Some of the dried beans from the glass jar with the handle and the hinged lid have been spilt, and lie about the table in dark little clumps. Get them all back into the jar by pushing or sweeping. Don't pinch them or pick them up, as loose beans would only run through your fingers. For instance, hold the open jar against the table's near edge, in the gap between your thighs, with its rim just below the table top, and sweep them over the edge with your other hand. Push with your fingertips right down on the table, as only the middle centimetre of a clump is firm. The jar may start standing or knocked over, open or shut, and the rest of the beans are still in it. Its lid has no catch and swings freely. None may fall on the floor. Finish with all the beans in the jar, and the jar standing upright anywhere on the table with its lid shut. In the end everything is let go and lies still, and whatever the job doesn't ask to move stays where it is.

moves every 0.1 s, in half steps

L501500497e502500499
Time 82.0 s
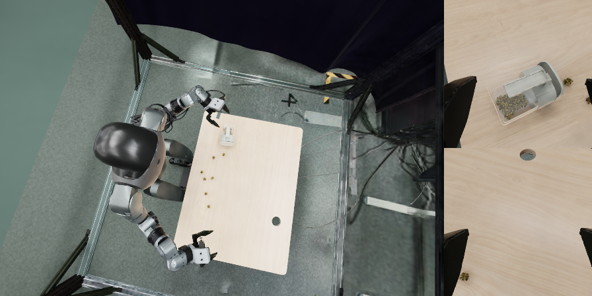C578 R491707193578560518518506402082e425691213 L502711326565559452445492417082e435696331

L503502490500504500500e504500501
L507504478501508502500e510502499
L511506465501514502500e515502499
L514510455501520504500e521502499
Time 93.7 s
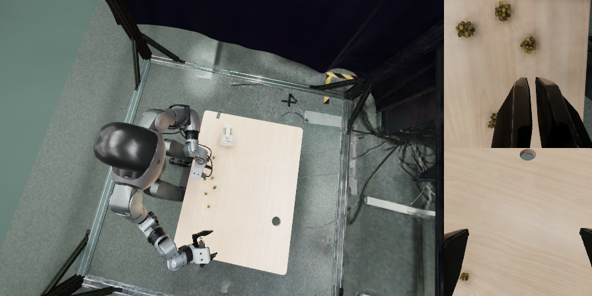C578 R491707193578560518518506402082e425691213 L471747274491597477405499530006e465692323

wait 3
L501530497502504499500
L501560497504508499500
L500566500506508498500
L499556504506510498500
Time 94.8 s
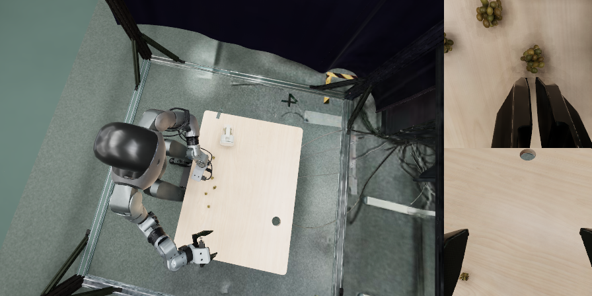C578 R491707193578560518518506402082e425691213 L471760273491598481407499537006e463695318

L480508458496502501500
L471504446493502504500
L475504445491502503500
L475504445491502505500
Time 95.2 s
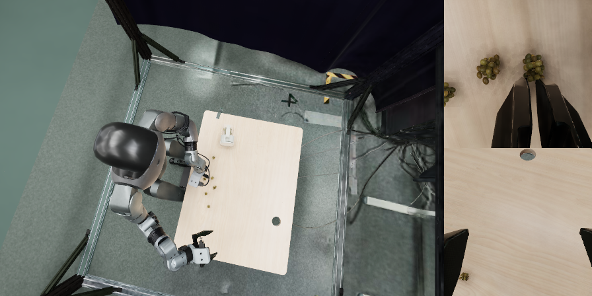C578 R491707193578560518518506402082e425691213 L467760264489596476408499538006e461697312

L474502441489504506500
L472502442489504506500
L472502442487504506500
L487482475496506501500
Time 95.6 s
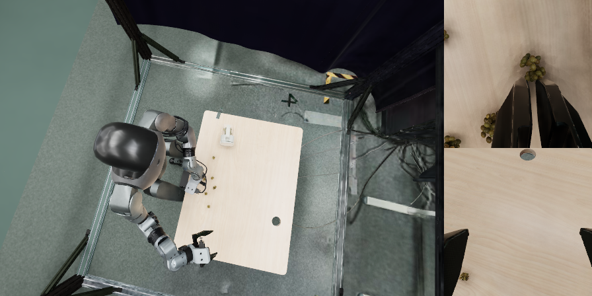C578 R491707193578560518518506402082e425691213 L463760254486594470409500541006e460698307

L503464509506510498500
L521464544511512494500
L528476556511514494500
L526488550508510497500
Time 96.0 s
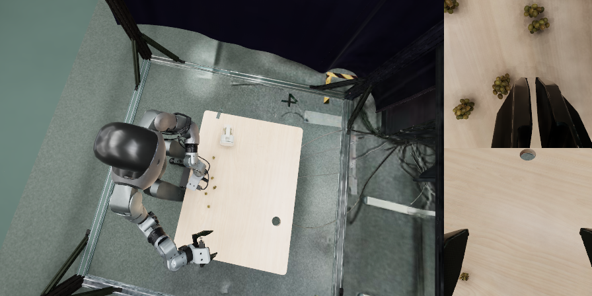C578 R491707193578560518518506402082e425691213 L468756262488596477411500545006e464695311

L529490549506512498500
L530492551506512498500
L532494550507510496500
L529494547506512498500
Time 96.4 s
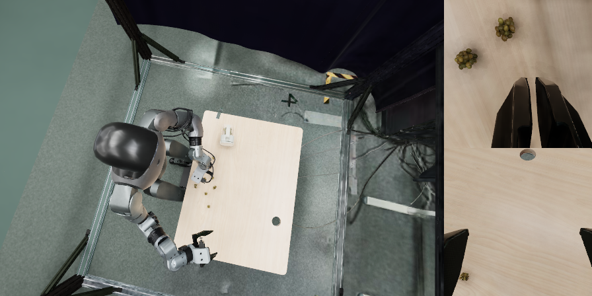C578 R491707193578560518518506402082e425691213 L474754271489598482414500550006e468692318

L535494554507512496500
L533496552507510496500
L532496550508510497500
L534496552508512497500
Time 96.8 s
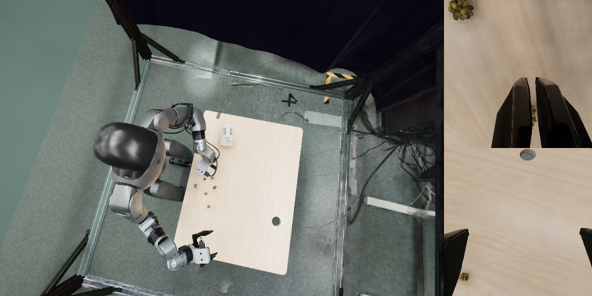C578 R491707193578560518518506402082e425691213 L481754281491599487417500556006e470687324

L535498554508510497500
L538474561509510497500
L544446567509512495500
L533452548507508496500
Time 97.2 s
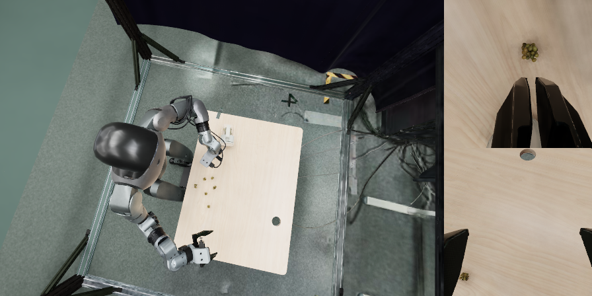C578 R491707193578560518518506402082e425691213 L489748293495600494421499561006e472681330

L510476511
L498496494
hold
L503498497
L504498499
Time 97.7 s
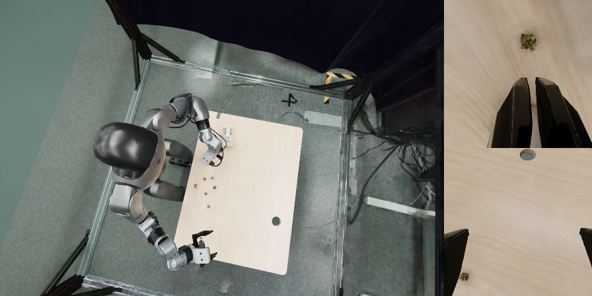C578 R491707193578560518518506402082e425691213 L489747293494600494422499563006e472679332

hold
hold
hold
hold
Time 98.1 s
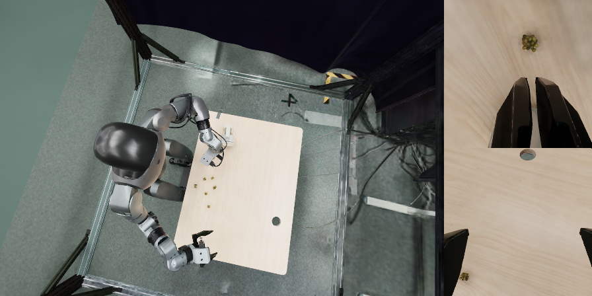C578 R491707193578560518518506402082e425691213 L489747293494600493422499562006e472680331

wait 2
L502528506
L503558509499498503500
L501566510
L499558509
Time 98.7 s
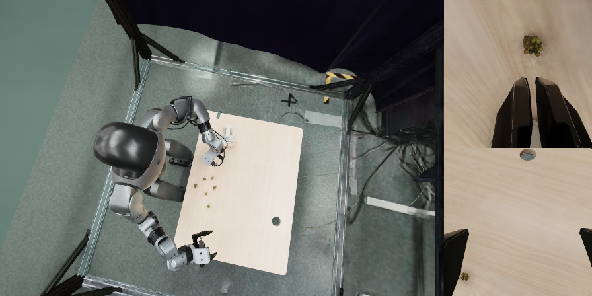C578 R491707193578560518518506402082e425691213 L490754294493600493421499561006e472682329

L498548507
L494538502
L494530502
L480518484
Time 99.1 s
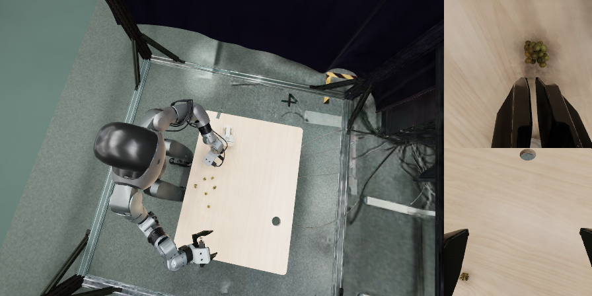C578 R491707193578560518518506402082e425691213 L490760294493599493421499561006e471685326

L465510465
L456504452
L455502448
L455502450
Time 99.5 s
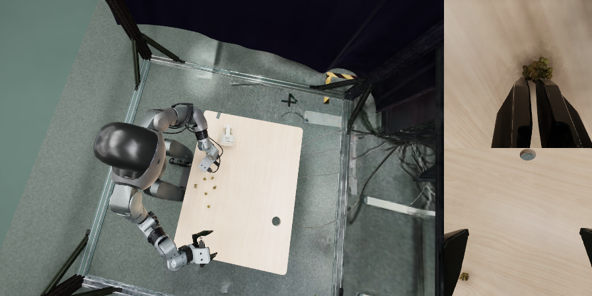C578 R491707193578560518518506402082e425691213 L483761285493599492421499561006e470688322

L454502450504500499500
L454502450
L454502450
L455502454
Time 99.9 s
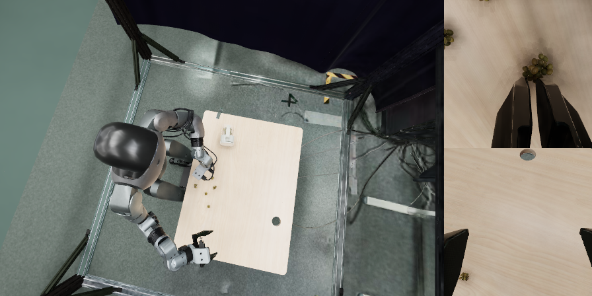C578 R491707193578560518518506402082e425691213 L476761276493600493420499560006e468692316

L454502452503502497500
L454502450
L456502452
L458504457
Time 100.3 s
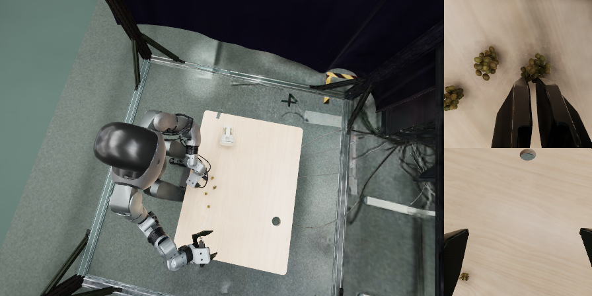C578 R491707193578560518518506402082e425691213 L469760267494600493420499560006e466695308

L457504455506502498500
L478484484509492497500
L502462512515482493500
L544438542516476490540
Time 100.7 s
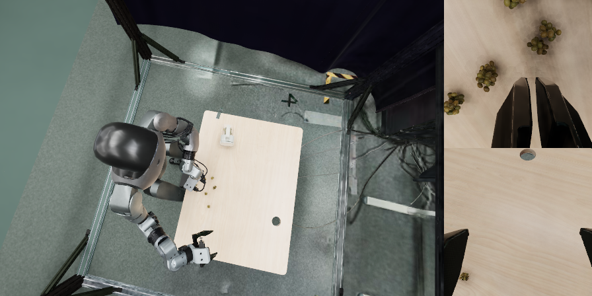C578 R491707193578560518518506402082e425691213 L468757266497600500416497554012e466694304

L565426548513476494540
L565436554511478496540
L549448545508482497540
L539458542506486500532
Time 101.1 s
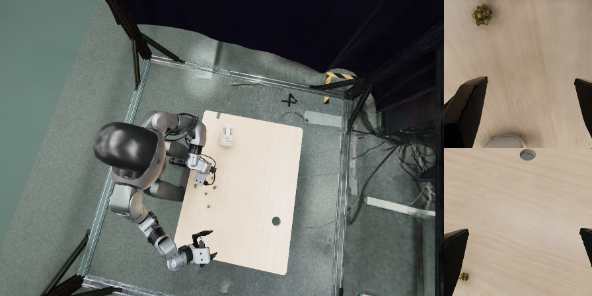C578 R491707193578560518518506402082e425691213 L480746275500600508409497542071e474688309

L530470532504490501517
L528472533504490501500
L532472540506488498500
L545466552507486496500
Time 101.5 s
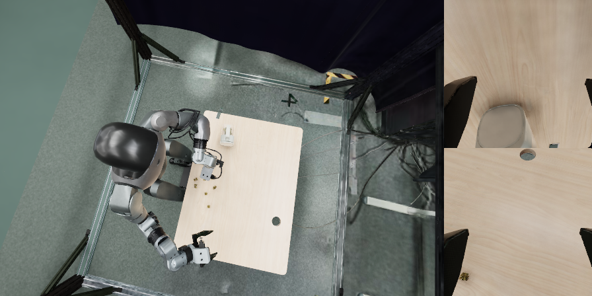C578 R491707193578560518518506402082e425691213 L487741284500599512406496534081e477684314

L531474536504490499500
L529476537504490499500
L533476542506490498500
L545470557507486496500
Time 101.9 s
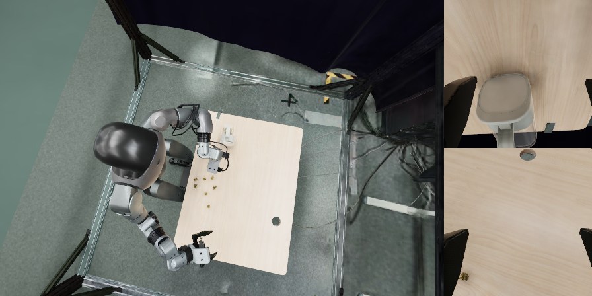C578 R491707193578560518518506402082e425691213 L493737292501599517404496526081e479679319

L532478538504490499500
L532480540504490499500
L532482540506490498500e508468518
L537480547507488496500e509464520
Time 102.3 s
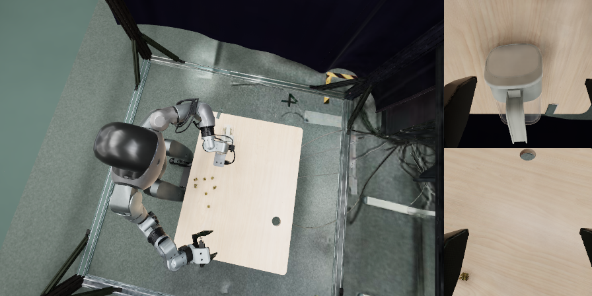C578 R491707193578560518518506402082e425691213 L500732300501598520402497519081e480675324

L527486537506490498500
L520492533504492501500
L515494520
L512494517503496497500
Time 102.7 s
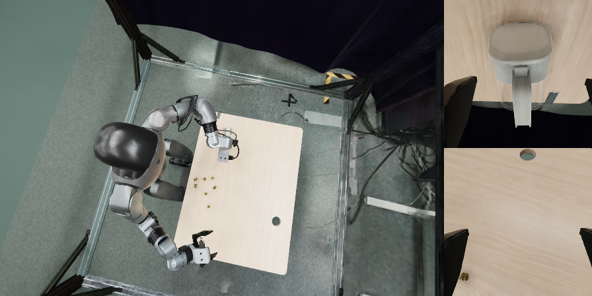C578 R491707193578560518518506402082e425691213 L502731305500597522401496515081e480671326

L511492515505494496500
L513492519505492496500
L510494518505492496500
L508494518505492496500
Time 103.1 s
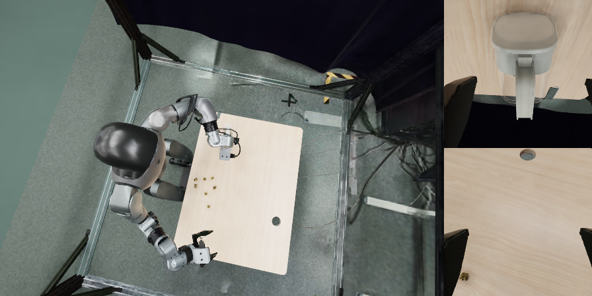C578 R491707193578560518518506402082e425691213 L504730308500597524401497511081e481670326

L508494518505492496500e506484500
L510494518505492496500e506484500
L505498513504494499500
L501502510
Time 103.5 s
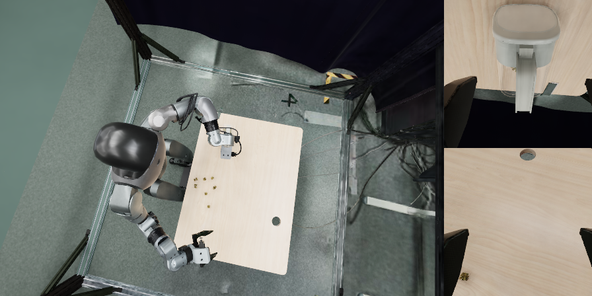C578 R491707193578560518518506402082e425691213 L504729309499597526400497508081e481668326

L504500505
L504498505
L503500503
L503500503
L504500501
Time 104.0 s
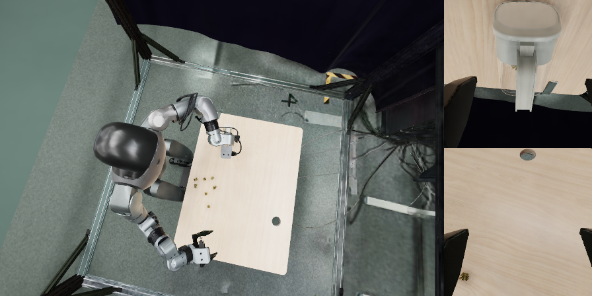C578 R491707193578560518518506402082e425691213 L504729310500596526400498508081e481668326

hold
hold
hold
hold
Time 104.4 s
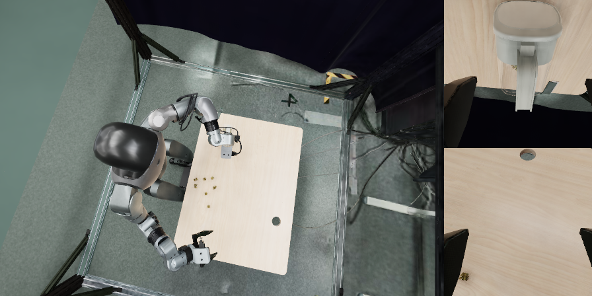C578 R491707193578560518518506402082e425691213 L505729310500596526400498507081e481669326

L503512509514502497460
L503524522530502496460
L505532532541502497468
L505532540543500496487
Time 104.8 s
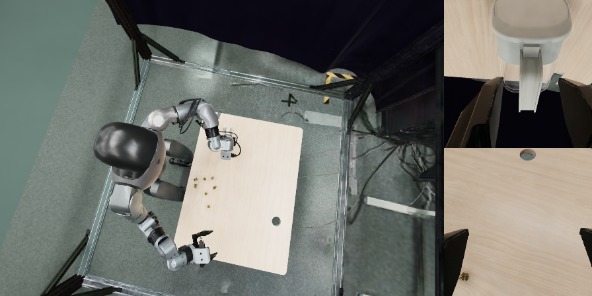C578 R491707193578560518518506402082e425691213 L505734312503591541400499510039e482671321

L503520533531500498500
L501520527516500499500
L500522523506498500500
L499526515
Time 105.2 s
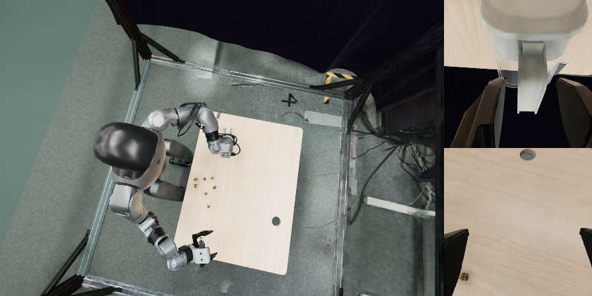C578 R491707193578560518518506402082e425691213 L505737317503586550400498509037e482674318

L501522510
L501516508
L500514506
L498516507
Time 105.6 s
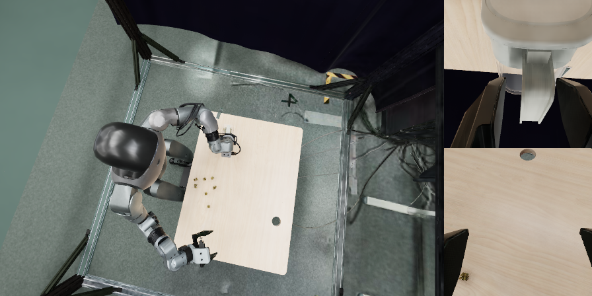C578 R491707193578560518518506402082e425691213 L506740318504586550400499509037e481676318

L496516508
L496514506
L497512503
L494510502499500503463
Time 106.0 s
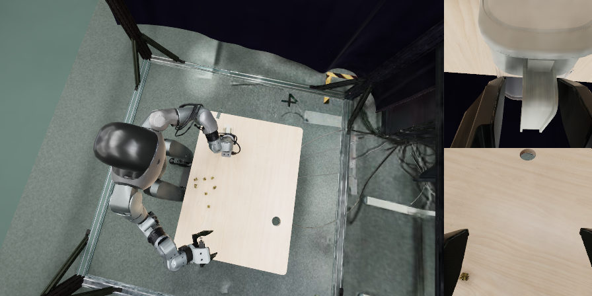C578 R491707193578560518518506402082e425691213 L506742319504586550400499509030e481677318

L494506502499500503463
L494504502499500503478
L495504504501500502481
L495504504501498502481
L495502504501500502481
L496502501
L496502501
L496502501
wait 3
L498482501496500501490
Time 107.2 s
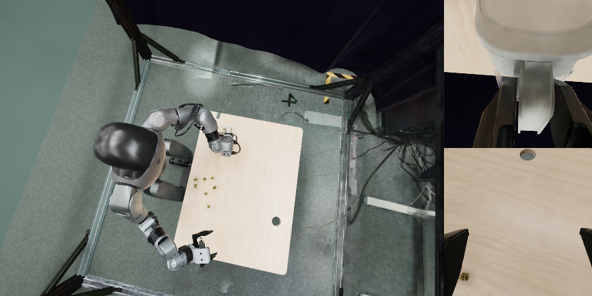C578 R491707193578560518518506402082e425691213 L506742319504587550400499509020e480676319

L498462501490500501490
L490450489475498502490
L492446471463496498490
L485456456453496499490
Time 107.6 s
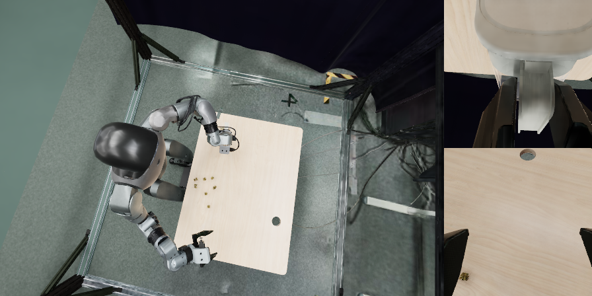C578 R491707193578560518518506402082e425691213 L502736319500592538400496508020e479672327

L483464451451496498490
R493506530498486501500e479498494 L485472455453496497490
R486510560496472501500e468500498 L489472455454496495490
R490506565497468499500 L498476463465498495490
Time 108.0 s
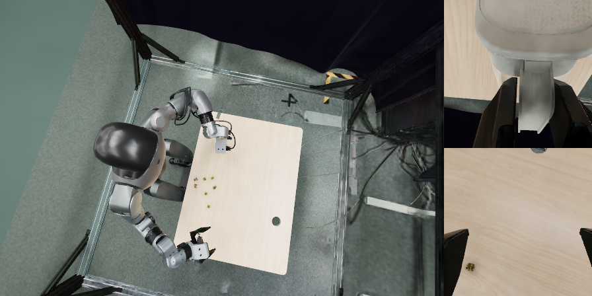C578 R489709198575562524526506404082e422691213 L496733314496599515400495505020e474670335

R492504570497466497500 L499476465464498493490
R488508576497462499500 L498478463462498494490
R489508567497468499500 L498480469466498495490
R490508569497466499500 L500480464464498493490
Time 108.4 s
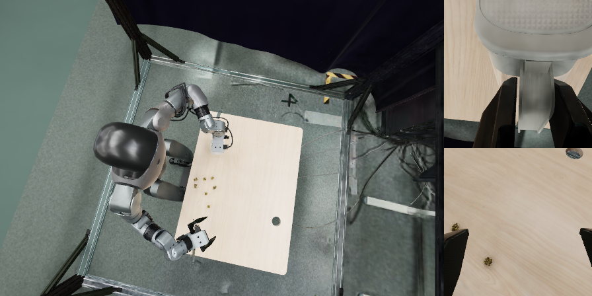C578 R487711208570562535543503410082e418691214 L493733310495600496400495503020e469670341

R486510577498464501500e480494496 L500480464461498492490
R487508568498468501500e480492492 L500480470468498494490
R488510572498466501500 L500480464464500493490
R488512578499464498500 L498484463461498492490
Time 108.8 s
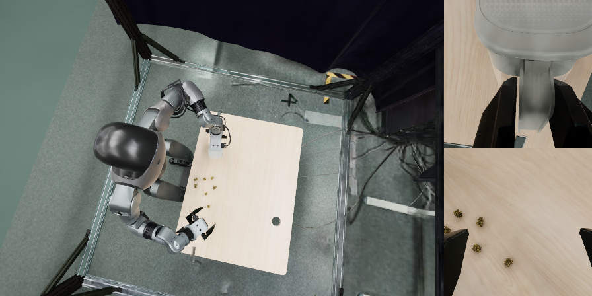C578 R485713220561564548560502420082e416691213 L490733307495598479400495502020e464669344

R488510565497470499500 L499486473468498492490
R487510568497468499500 L500484464463498491490
R485514575496464501500 L500486464461498490490
R488514563496470501500e503494490 L499488471466498493490
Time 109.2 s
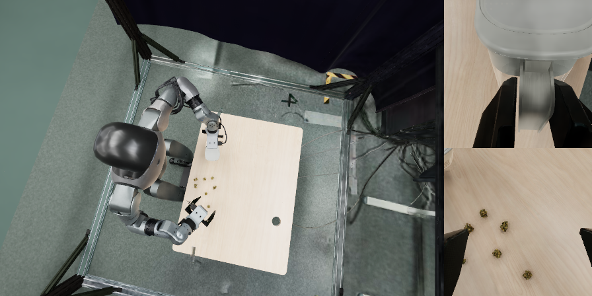C578 R482715231551564557574501433082e416691213 L485733303495592461400495500020e459669348

R486514566496468501500e509494489 L502488468465498491490
R487514574498464501500 L504490467463498489490
R490510569502468499500 L499492473468498492490
R489512567498468501500 L498492469466498493490
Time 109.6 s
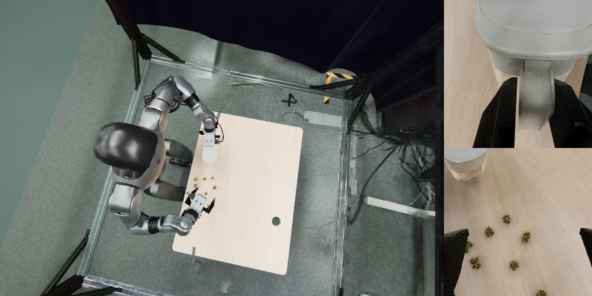C578 R480717242538565565586500449082e418690212 L482735300497584446400496499020e454670349

R487518572496466501500 L497494467461496492490
R489516561496470501500 L496496470464498493490
R488520563497468503500 L497498472464498493490
R490520569497466503500 L495498472463498491490
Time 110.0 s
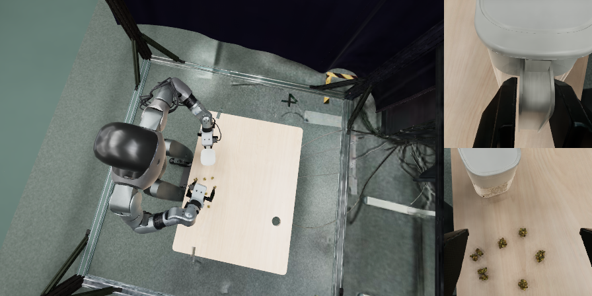C578 R479719253526567570594499466082e423691213 L480737295500572431400496496020e450673349

R490518563497470503500 L494500475468498492490
R489518554497474503500 L493500479472500493490
R491516547497478503500e533498504 L495500480475500494490
R495514546498478501500e533496504 L492500482475500494490
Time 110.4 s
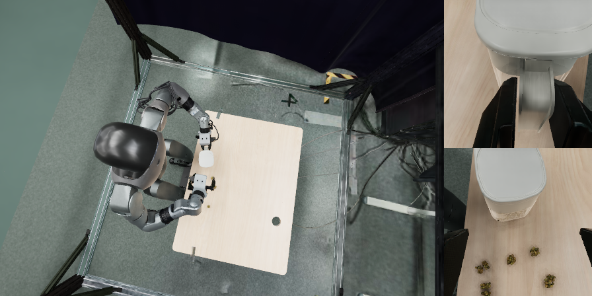C578 R478722262514569571598499482082e429692215 L478739292502561421400497495020e447679347

R492514539499482503500 L493498485479500494490
R493510536501484504500 L495496487482500496490
R498504524501490502500 L499494490486502496490
R498498518501488502500 L499490492490502497490
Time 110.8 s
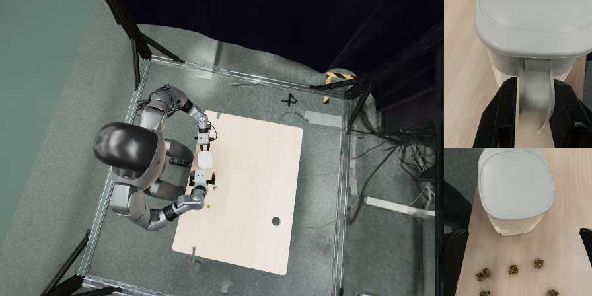C578 R477723267508570571600499490082e433691215 L476740291503555417400497494020e445682346

R499492515500486500500 L501486491492502496490
R499488517500482500500 L502482489492502494490
R498488518501482502500 L500480487490500495490
R496488518501482502500 L500480487490500495490
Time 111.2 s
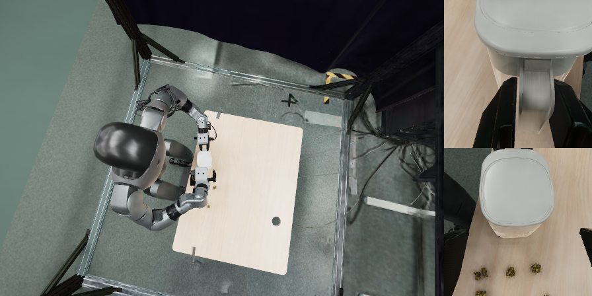C578 R478722269501571570600499499082e437690216 L475740291502554416400497495020e445682346

R495490516501486502500e525486494 L502480489490500495490
R498492511501492502500e516488492 L507482489492500494490
R496496508 L507482489492500496490
R500496506 L508484491494500496490
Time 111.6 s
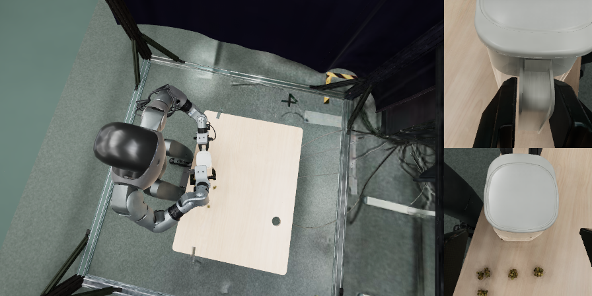C578 R477721270496572569600500505082e440689215 L475739290502553415400497496020e445682346

R502496506 L508484491494500496490
R501496504 L506488494
R503498503 L503492497
L501496497
